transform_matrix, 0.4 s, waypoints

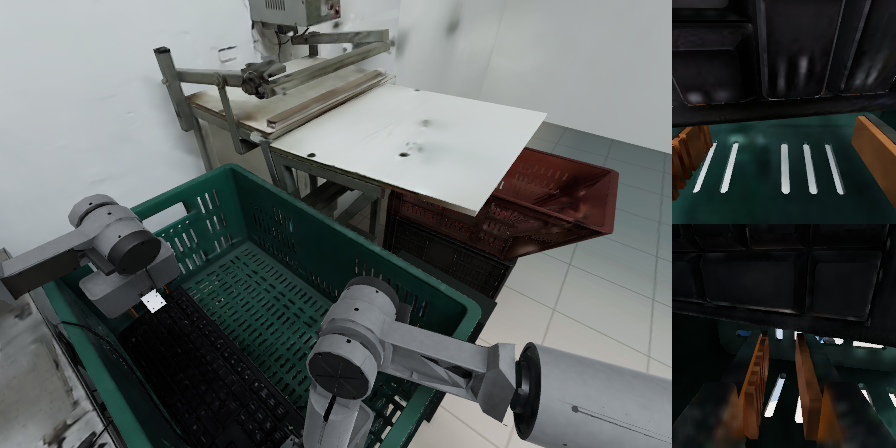R 368 36 -70, -16 13 -98, 73 -65 -21, 12. L 678 383 -70, 20 21 -96, -77 64 -1, 64. Base. Camera 296 0 481, 75 1 -67, 0 -100 -1
right matrix: 0.659 0.734 -0.164 0.368 0.752 -0.645 0.133 0.036 -0.008 -0.211 -0.977 -0.070; gripper: 0.012
left matrix: -0.613 -0.765 0.197 0.678 -0.735 0.644 0.214 0.383 -0.291 -0.013 -0.957 -0.070; gripper: 0.064
base: 0.000 0.000 0.000

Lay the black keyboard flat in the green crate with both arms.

right matrix: 0.662 0.731 -0.165 0.367 0.750 -0.648 0.133 0.038 -0.010 -0.211 -0.977 -0.102
left matrix: -0.613 -0.765 0.196 0.676 -0.735 0.643 0.215 0.386 -0.291 -0.012 -0.957 -0.101; gripper: 0.062
